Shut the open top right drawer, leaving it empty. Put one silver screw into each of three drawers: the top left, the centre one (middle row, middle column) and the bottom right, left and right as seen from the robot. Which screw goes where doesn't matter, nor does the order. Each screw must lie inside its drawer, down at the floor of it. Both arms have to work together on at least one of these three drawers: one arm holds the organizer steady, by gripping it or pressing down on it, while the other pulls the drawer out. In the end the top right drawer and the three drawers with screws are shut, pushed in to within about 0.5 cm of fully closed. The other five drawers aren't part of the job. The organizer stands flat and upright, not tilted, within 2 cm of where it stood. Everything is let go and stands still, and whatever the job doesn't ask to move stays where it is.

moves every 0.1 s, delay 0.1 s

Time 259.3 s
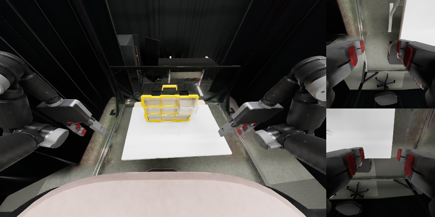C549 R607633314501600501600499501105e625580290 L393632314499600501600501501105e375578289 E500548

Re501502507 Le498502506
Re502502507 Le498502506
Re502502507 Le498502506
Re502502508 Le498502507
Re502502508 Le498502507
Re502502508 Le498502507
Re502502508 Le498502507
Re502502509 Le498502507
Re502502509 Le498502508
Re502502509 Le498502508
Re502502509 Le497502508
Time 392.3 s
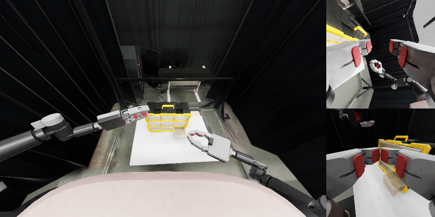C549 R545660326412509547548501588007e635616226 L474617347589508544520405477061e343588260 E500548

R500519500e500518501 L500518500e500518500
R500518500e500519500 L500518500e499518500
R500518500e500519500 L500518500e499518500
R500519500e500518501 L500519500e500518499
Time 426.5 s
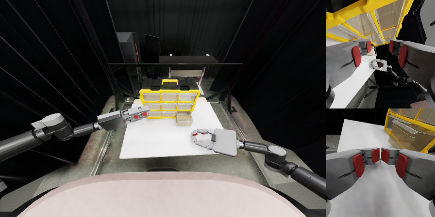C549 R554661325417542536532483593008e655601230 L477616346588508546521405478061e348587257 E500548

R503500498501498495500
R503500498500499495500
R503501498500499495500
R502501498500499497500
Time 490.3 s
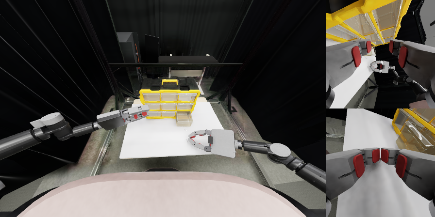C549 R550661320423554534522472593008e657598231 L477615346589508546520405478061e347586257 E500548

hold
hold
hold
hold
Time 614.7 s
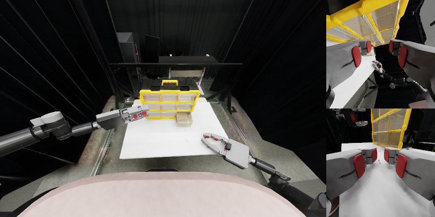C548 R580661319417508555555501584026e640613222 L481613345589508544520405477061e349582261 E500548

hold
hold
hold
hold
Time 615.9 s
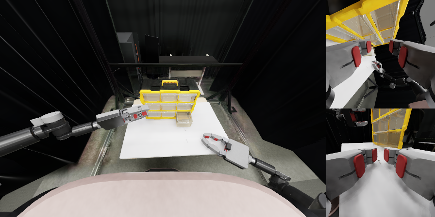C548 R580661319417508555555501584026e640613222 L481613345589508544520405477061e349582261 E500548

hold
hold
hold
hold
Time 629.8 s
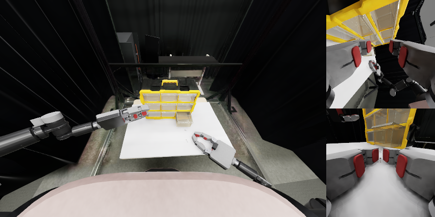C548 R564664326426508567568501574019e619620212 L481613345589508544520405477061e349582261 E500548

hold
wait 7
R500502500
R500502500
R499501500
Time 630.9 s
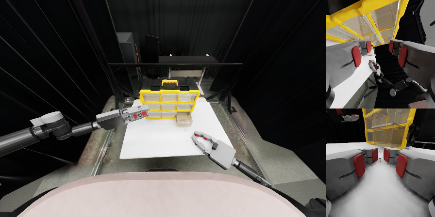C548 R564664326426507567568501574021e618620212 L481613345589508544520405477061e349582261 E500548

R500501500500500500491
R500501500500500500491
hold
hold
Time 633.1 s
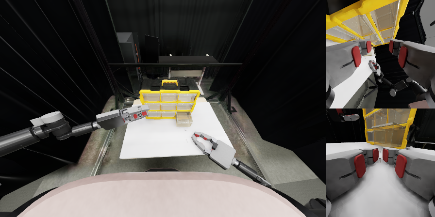C548 R564664326427508567568501574020e618620211 L481613345589508544520405477061e349582261 E500548

hold
R499501501
R498502501
hold
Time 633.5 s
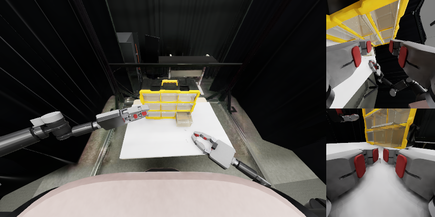C548 R563664326427508567568501574021e618620212 L481613345589508544520405477061e349582261 E500548

R500501500
R500502500
R500502501
hold
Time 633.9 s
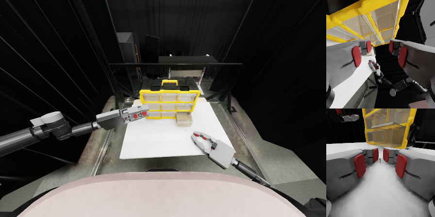C548 R563664326426507567568502574021e618620212 L481613345589508544520405477061e349582261 E500548

hold
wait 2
R500501500500500500492
R500501500500500500492
hold
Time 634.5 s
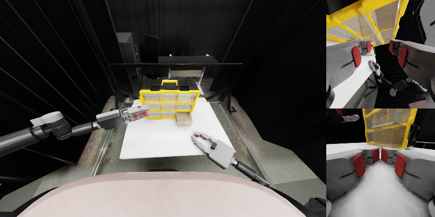C548 R563664326426507567567502574012e618620212 L481613345589508544520405477061e349582261 E500548

hold
hold
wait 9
R500499500
hold
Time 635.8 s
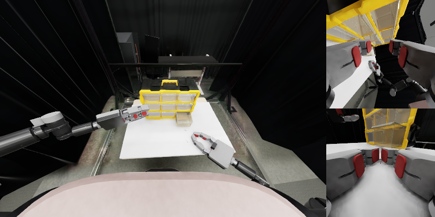C548 R563664326426507567567502574012e618620212 L481613345589508544520405477061e349582261 E500548

R500498500
R500498500
R500497500
R500495501
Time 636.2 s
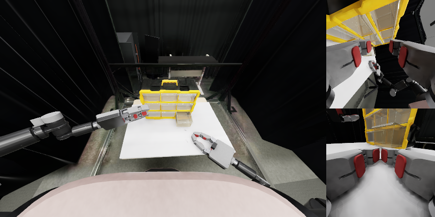C548 R563664326426507567568501574012e618620212 L481613345589508544520405477061e349582261 E500548

R499495500
R499495500
R500497500
hold
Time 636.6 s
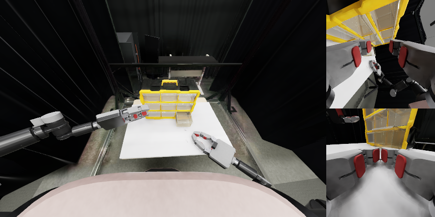C548 R563662326426507567567501574012e618620210 L481613345589508544520405477061e349582261 E500548

hold
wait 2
R500500500500499499500
R501500501
R503501501499500498500
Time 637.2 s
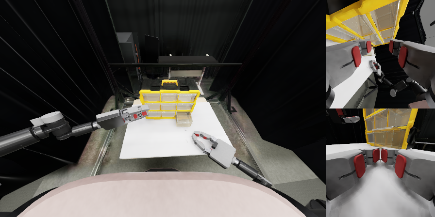C548 R563662326426508567567501574012e618619210 L481613345589508544520405477061e349582261 E500548

R504501501499500497500
R504500500499499497500
R504500501499498497500
R505500501499498496500
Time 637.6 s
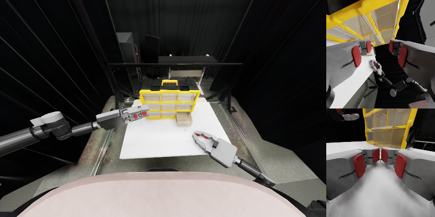C548 R564662327426512566566500575012e620619209 L481613345589508544520405477061e349582261 E500548

R506500501498499495500
R507500501498499495500
R506500501499498495500
R506500502499498495500
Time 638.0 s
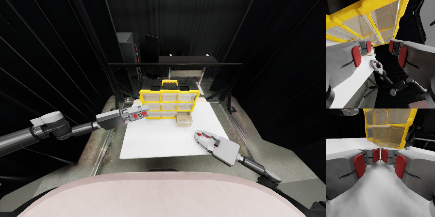C548 R567661327425518564565497576012e624617208 L481613345589508544520405477061e349582261 E500548

R507501501498499495500
R507500501498499495500
R506500501498498495500
R507500501498498494500
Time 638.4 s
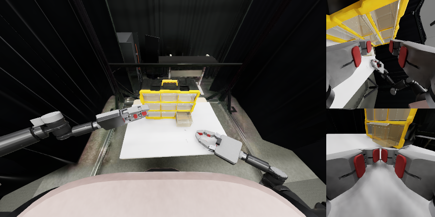C548 R570661328426525562563495578012e629616208 L481613345589508544520405477061e349582261 E500548

R507500501499498494500
R507501501499498495500
R507501502498499495500
R507500502498499495500
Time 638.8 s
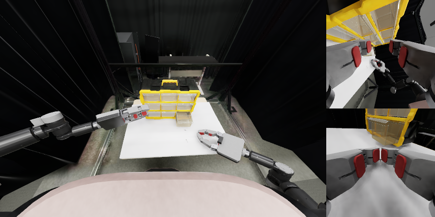C548 R573662328426533559560492579012e634613209 L481613345589508544520405477061e349582261 E500548

R507500501498498495500
R507500501498498494500e519490505
R507500501499498494500
R506501500499498495500
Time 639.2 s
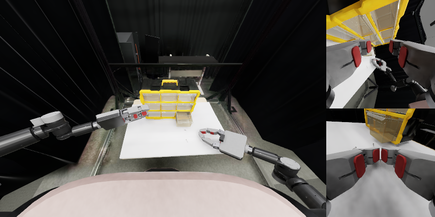C548 R576661329428540557558490581012e640610211 L481613345589508544520405477061e349582261 E500548

R504501501499499497500
R504500501499499497500
R505500501498499496500
R504501501499499497500
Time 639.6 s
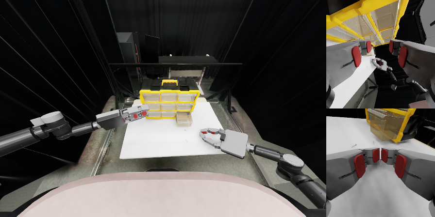C548 R578662329430546554556489582012e644607212 L481613345589508544520405477061e349582261 E500548

R504501501500499497500
R504500501499499497500
R504500501499499497500
R503500500
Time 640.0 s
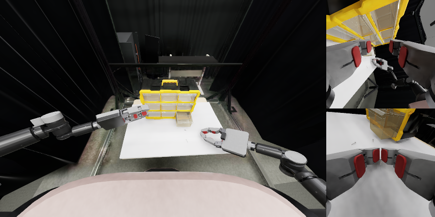C548 R580662329431549553554488583012e648605214 L481613345589508544520405477061e349582261 E500548

R502501500499499498500
R503501501499499497500e510493505
R504500502500499497500
R503501500
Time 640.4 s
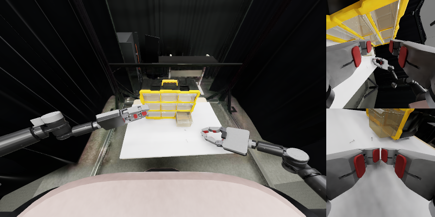C548 R581662330432553552553486584012e651603216 L481613345589508544520405477061e349582261 E500548

R502501500499500498500
hold
R502500500
R502500501499499499500
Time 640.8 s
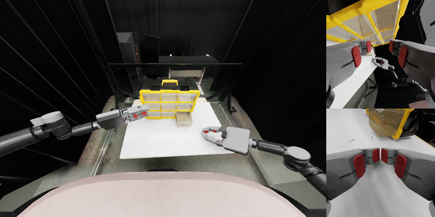C548 R582661330433554551553486584012e652602217 L481613345589508544520405477061e349582261 E500548

R502501501499499498500
R503500501
R502500500500499498500
R502500501
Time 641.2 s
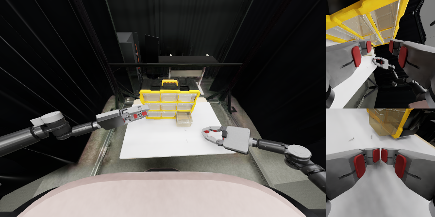C548 R583662330434556550551486585012e654600218 L481613345589508544520405477061e349582261 E500548

R502501500499500498500
R502501500
hold
R501501501500499499500
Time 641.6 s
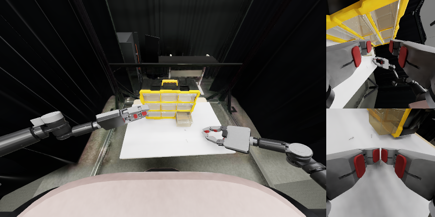C548 R583661330435558549551485585012e655599219 L481613345589508544520405477061e349582261 E500548

hold
hold
hold
hold
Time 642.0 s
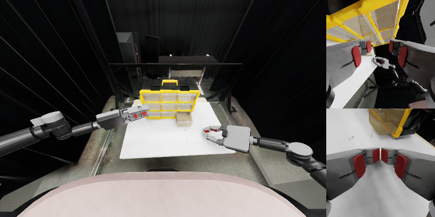C548 R584661330435558549550485585012e655599220 L481613345589508544520405477061e349582261 E500548

Re499498500 L500498500e500497500
Re498497499 L500495500e500494500
Re497495499 L500494500e500493500
Re495494499 L500493500e501492499
Re494493499 L500493500e502492498
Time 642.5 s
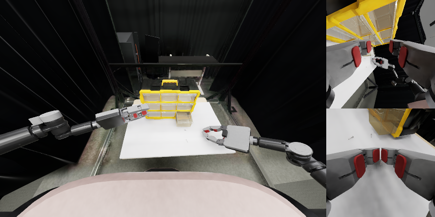C548 R584662330435558549550485585012e656598220 L481611345589508544520405477061e348580261 E500548

R500497500e495492499 L500491500e501490499
Re495494500 L500493500e501491499
Re494492500 L500492500e502491498
R500497500e496492500 L500490500e501490499
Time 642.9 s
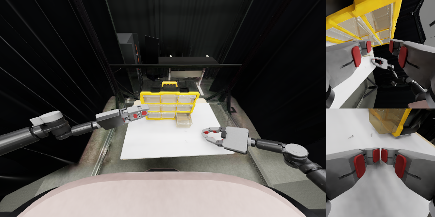C549 R580666329435559548550485585012e650600219 L477612344589508544520405477061e345581260 E500548

Re496494500 L500492500e501491499
Re494493500 L500493500e501491499
R499497500e496493500 L500491500e501491499
R500499500e496494501 L500492500e500492499
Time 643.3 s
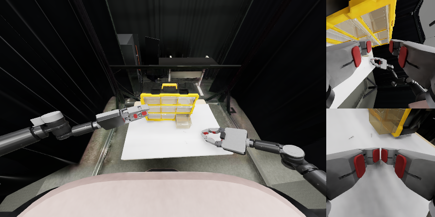C548 R577664330435558548550485585012e646597219 L474608345589508544520405477061e342576260 E500548

Re495493501 L500492500e501491499
R500498501e496493501 L500491500e500490499
Re497495501 L500492500e500492499
Re495493501 L500492500e501491499
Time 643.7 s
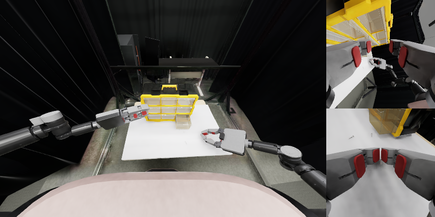C549 R579672331435559548549485586012e648603221 L476612345589508545520405477061e344581260 E500548

Re494491501 L500492500e502491498
R499497500e495492501 L500491500e501490499
Re495494501 L500492500e501491499
Re494492501 L500492500e501491498
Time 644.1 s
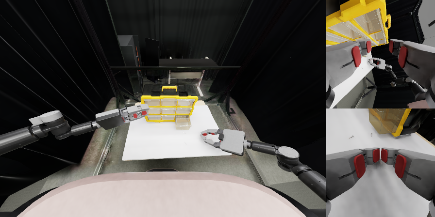C549 R577676330434559548549485586012e646605221 L474613344589508545520405478061e343582258 E500548

R500497501e496492501 L500491500e501490499
Re496494501 L500492500e501492499
Re494492501 L500492500e501491499
R500497500e496493501 L500491500e500490499
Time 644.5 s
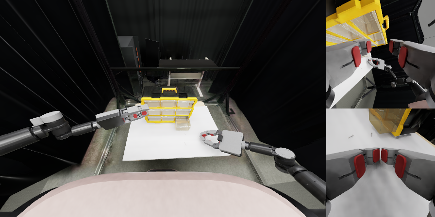C549 R580680330435559549550485585012e645607220 L476614345590508544520405477061e344583261 E500548

Re496494501 L500492500e500492499
Re495492502 L500492500e501491499
R500498501e496493501 L500491500e500490499
Re496494502 L500492500e500492499
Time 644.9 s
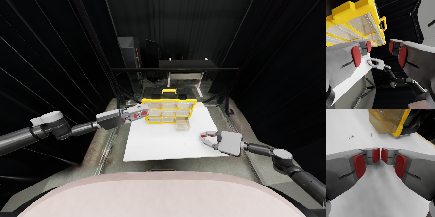C549 R579685335435559548549485586012e645611227 L476616349589508545520405478061e345585264 E500548

Re495492502 L500492500e501491499
R499497500e496492501 L500491500e500491499
Re496494501 L500492500e500492499
Re495493502 L500493500e501492499
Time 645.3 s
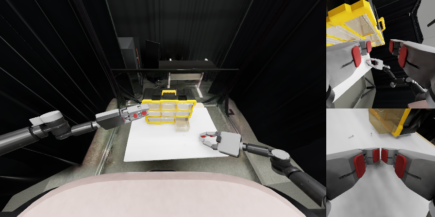C548 R582681333435559548550485586012e646605225 L478609348589508545520405478061e347578263 E500548

R500498501e497495501 L500495500e501494499
Re499498501 Le500498499
Re499498500 Le501499499
Re499498500 Le501499499
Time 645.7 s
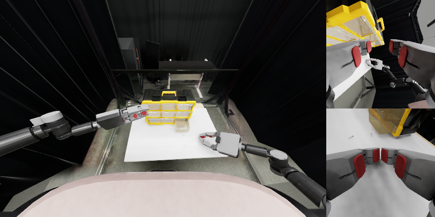C548 R579684332435559549550485585012e642607223 L476611347589508544520405477061e344580263 E500548

Re499498500 Le501499499
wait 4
Re499497500 L500496500e500496500
Re498495501 L500493500e500493500
Re496494501 L500493500e500491500
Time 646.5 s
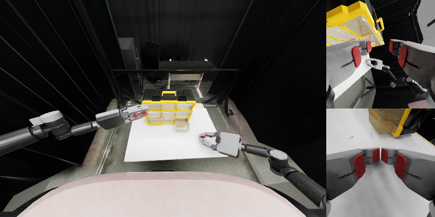C548 R579684332435558549550485585012e641607223 L476610347589508544520405477061e344579263 E500548

Re494492502 L500493500e501491499
R500497500e496492502 L500491500e500491499
Re496493502 L500492500e500492499
Re494492503 L500492500e501491499
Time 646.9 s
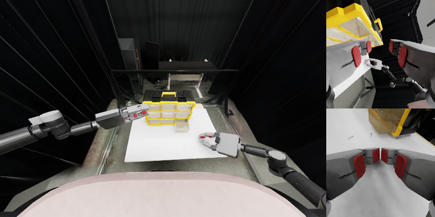C548 R580687332435559549550485585012e641609224 L477611346589508544520405477061e344579262 E500548

R499497501e496492502 L500491500e500490499
Re496493503 L500492500e500492499
Re495492503 L500493500e501491499
R500497500e496492502 L500491500e500490499
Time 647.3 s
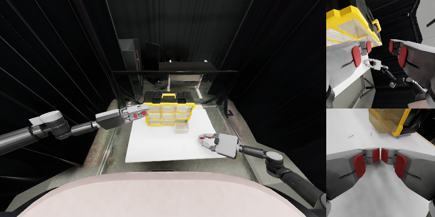C549 R580691329435559548550485586012e641610222 L477612343589508545520405477061e345580258 E500548

Re496494502 L500492500e500492499
Re495492503 L500492500e501491499
R500498501e496492503 L500491500e500490499
Re496493503 L500492500e500492499
